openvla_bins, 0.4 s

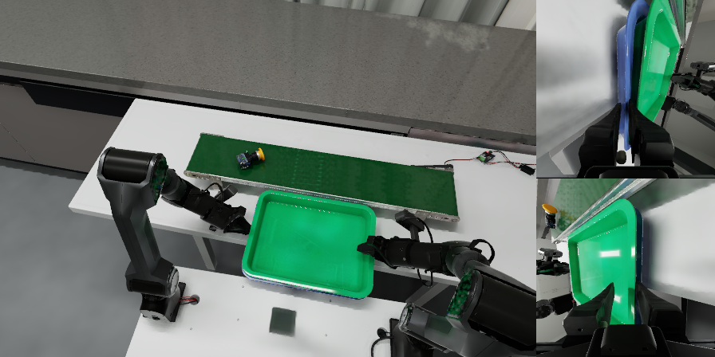R 251 181 856, -55 12 83, 77 47 44, 35. L -52 137 913, 79 47 39, 57 -36 -74, 8. Camera 866, -1 -57 -82

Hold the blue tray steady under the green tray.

142 128 111 129 129 127 93 128 128 128 128 128 128 12
